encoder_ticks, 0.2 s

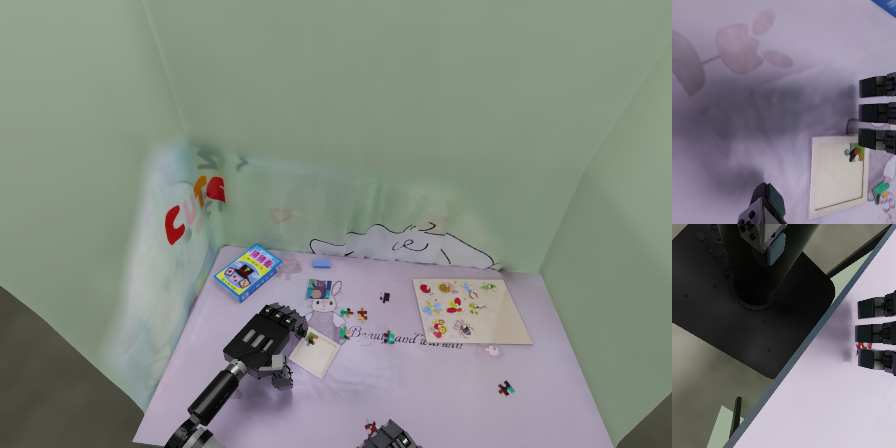R joints 51 -95 -89 -69 -24 -45 2, 89 -107 38, -19 -1 -98, -98 6 19, 114, tips -112 -42 144, -160 -172 129, -134 -193 130, -109 -213 122. L joints -61 -98 -95 83 -146 -25 -16, 372 125 35, -19 -3 -98, 96 19 -19, 114, tips -109 42 144, -160 173 128, -134 194 125, -108 213 119. Torso joints 100. Base. Camera 44 0 885, 71 0 -71, 0 -100 1
2626,966,1034,1258,1776,1537,2066,114,-112,-42,144,-160,-172,129,-134,-193,130,-109,-213,122,1353,938,964,2987,383,1764,1866,114,-109,42,144,-160,173,128,-134,194,125,-108,213,119,100,0,0,2048

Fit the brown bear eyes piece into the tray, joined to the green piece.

2630,966,1034,1265,1776,1533,2065,114,-111,-42,144,-160,-172,129,-134,-193,130,-109,-213,122,1353,938,964,2987,383,1764,1866,114,-109,42,144,-159,172,128,-134,193,124,-108,213,119,100,0,0,2048
